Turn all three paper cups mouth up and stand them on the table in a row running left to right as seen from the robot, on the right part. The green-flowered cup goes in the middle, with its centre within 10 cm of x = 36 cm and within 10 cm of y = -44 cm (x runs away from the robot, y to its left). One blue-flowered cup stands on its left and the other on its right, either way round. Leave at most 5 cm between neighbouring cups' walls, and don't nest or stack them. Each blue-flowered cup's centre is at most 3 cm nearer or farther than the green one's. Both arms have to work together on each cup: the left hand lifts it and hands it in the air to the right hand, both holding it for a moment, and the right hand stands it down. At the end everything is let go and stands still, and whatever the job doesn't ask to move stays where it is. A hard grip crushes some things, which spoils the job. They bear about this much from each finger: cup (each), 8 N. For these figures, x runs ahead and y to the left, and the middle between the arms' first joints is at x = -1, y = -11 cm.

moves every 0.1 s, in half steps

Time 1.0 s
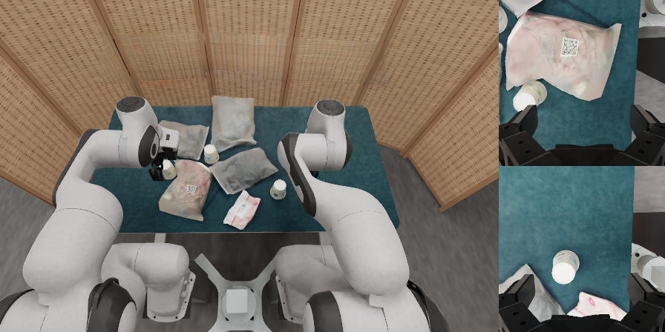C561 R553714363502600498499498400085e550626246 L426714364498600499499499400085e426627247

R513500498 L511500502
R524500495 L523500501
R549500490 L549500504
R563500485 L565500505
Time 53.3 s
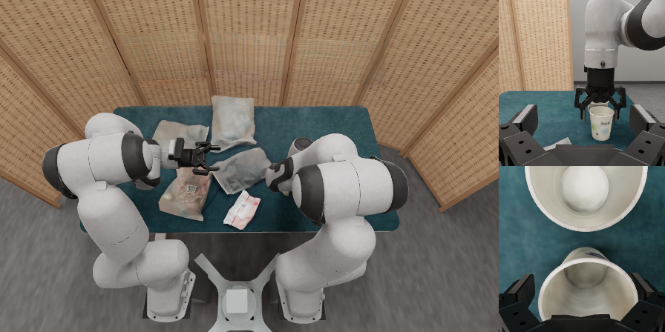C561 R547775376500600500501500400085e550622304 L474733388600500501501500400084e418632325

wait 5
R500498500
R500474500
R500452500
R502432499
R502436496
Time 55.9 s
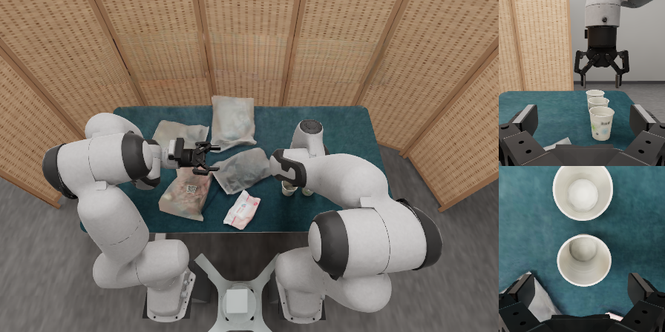C561 R547749375500600500501500400085e554619279 L474733388600500501501500400084e418632325

hold
hold
hold
hold
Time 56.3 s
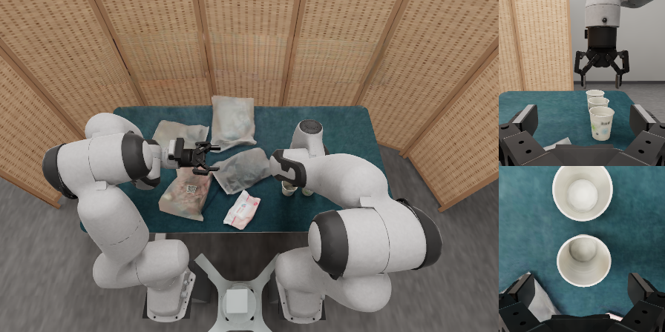C561 R547749375500600500501500400085e554619279 L474733388600500501501500400084e418632325

hold
hold
hold
hold
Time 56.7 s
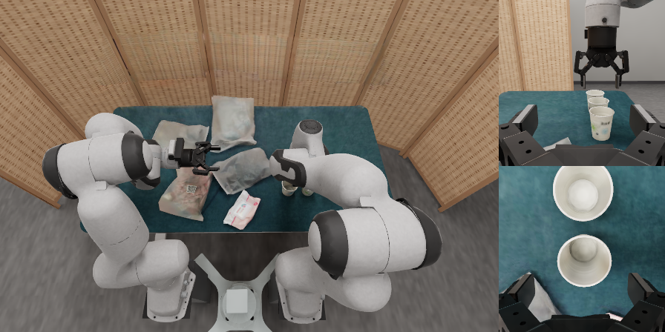C561 R547749376500600500501500400085e554619280 L474733388600500501501500400084e418632325

hold
hold
hold
hold
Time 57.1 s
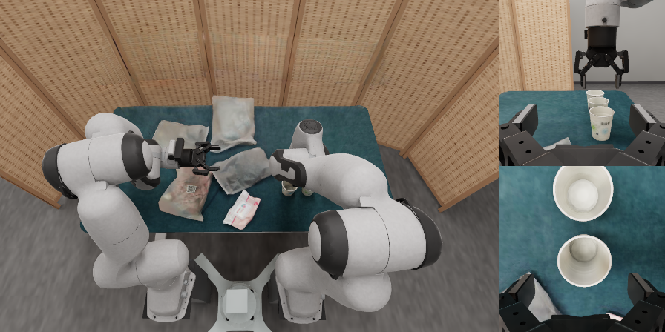C561 R547749376500600500501500400085e554619280 L474733388600500501501500400084e418632325

done
